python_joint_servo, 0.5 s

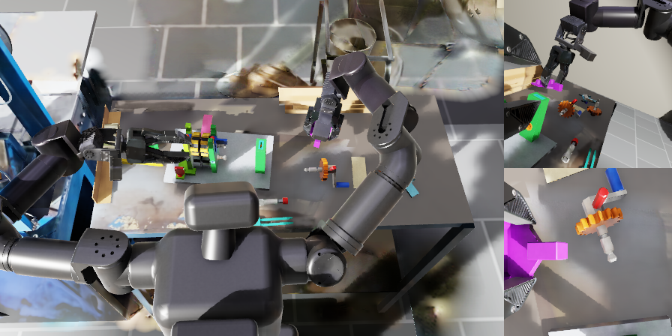R joints 49 -140 -35 -72 -4 -52 52, 510 -303 115, 10 1 -99, 32 95 5, 63. L joints -84 82 -85 -112 20 -49 -30, 359 102 273, 9 -97 -25, -36 20 -91, 43. Camera -323 -65 1276, 52 -1 -85, -2 -100 0
right.servo_j([0.852, -2.440, -0.607, -1.264, -0.067, -0.906, 0.910])
right.gripper.move(0.063)
left.servo_j([-1.463, 1.425, -1.476, -1.951, 0.349, -0.849, -0.530])
left.gripper.move(0.043)

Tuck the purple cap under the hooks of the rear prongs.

right.servo_j([0.761, -2.473, -0.604, -1.407, -0.244, -0.829, 1.016])
right.gripper.move(0.048)
left.servo_j([-1.493, 1.289, -1.416, -1.965, 0.540, -0.749, -0.736])
left.gripper.move(0.044)
